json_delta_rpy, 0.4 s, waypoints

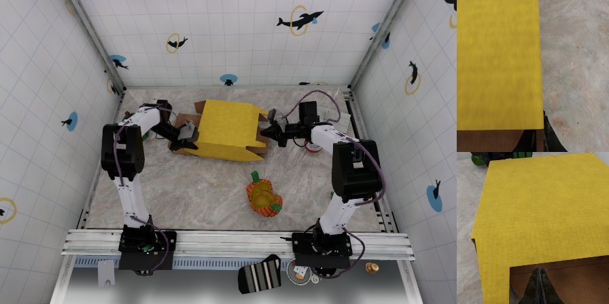R 385 -113 140, 22 88 -42, 96 -26 -4, 0. L 358 160 80, -11 -70 -71, -99 15 1, 2. Camera -165 -14 946, 50 4 -87, 2 -100 -3

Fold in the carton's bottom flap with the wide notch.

{"right": {"position": {"x": 7.6, "y": 22.7, "z": -9.6}, "rotation": {"roll": 0.2, "pitch": -2.8, "yaw": -1.4}}, "left": {"grip": 0.00}}
